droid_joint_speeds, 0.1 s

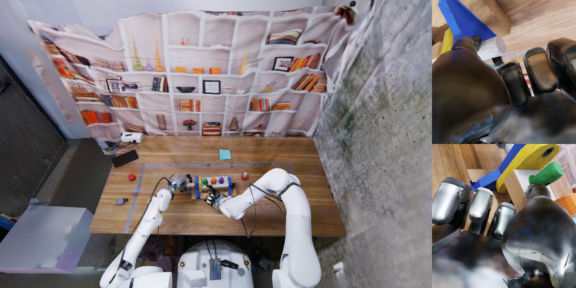R joints 49 -11 -144 -116 -152 45 2, 544 50 99, 90 42 -12, 12 2 99, 27, tips 43 -149 238, 44 -186 237, 36 -146 143, 59 -145 137, 72 -151 119. L joints 53 41 19 -110 32 13 -23, 562 151 98, 7 -46 -88, 99 16 -1, 19, tips -41 159 222, -42 192 222, -21 159 126, 2 160 127, 18 171 111. Camera -65 37 1289, 62 -3 -78, -2 -100 2

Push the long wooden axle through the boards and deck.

[0.00, 0.00, 0.00, 0.00, 0.00, 0.00, 0.00, 1.00, 0.000, 0.000, 0.000, 0.000, 0.000, 0.000, 0.000, 0.000, 0.000, 0.000, 0.000, 0.000, 0.000, 0.000, 0.000, -0.04, -0.06, 0.07, -0.02, 0.06, 0.07, -0.02, 1.00, 0.000, 0.000, 0.000, 0.000, 0.000, 0.000, 0.000, 0.000, 0.000, 0.000, 0.000, 0.000, 0.000, 0.000, 0.000]
